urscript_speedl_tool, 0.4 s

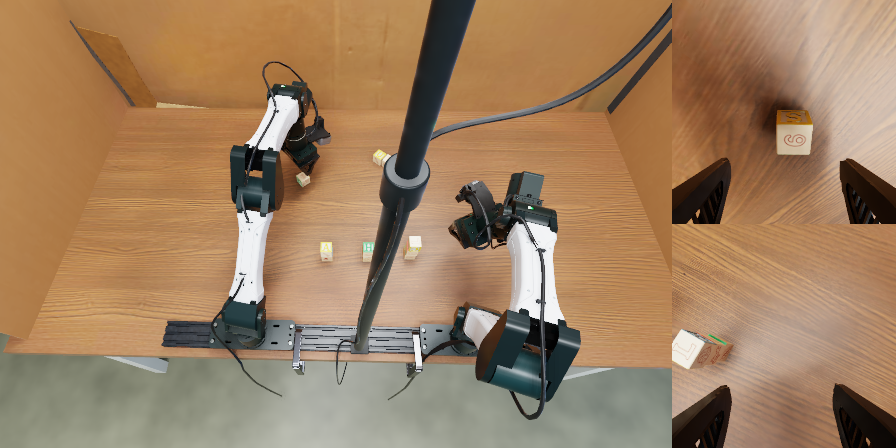R 292 776 426, -26 84 47, 89 2 45, 60. L -113 853 673, 2 100 1, 61 -1 -79, 66. Camera 930, -1 87 49, 100 1 0

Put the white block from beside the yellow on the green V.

speedl(in_tool([-0.001, -0.001, 0.000, -0.01, 0.01, -0.01]), a=5) # right
rq_move(99) # right
speedl(in_tool([-0.001, -0.002, 0.053, 0.01, 0.00, -0.04]), a=5) # left
rq_move(84) # left
